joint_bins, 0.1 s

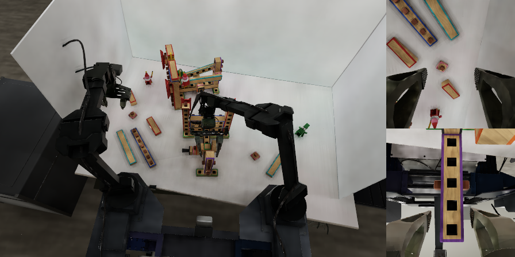R joints 38 33 2 31 107 28, 166 -11 175, -87 -8 -49, 9 -100 0, 54. L joints 12 -3 21 6 69 11, 327 383 228, 2 12 -99, 2 99 12, 61. Camera -197 31 996, 50 3 -87, 7 -100 1

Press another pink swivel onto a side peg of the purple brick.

127 127 125 128 130 128 206 127 133 125 130 128 131 230
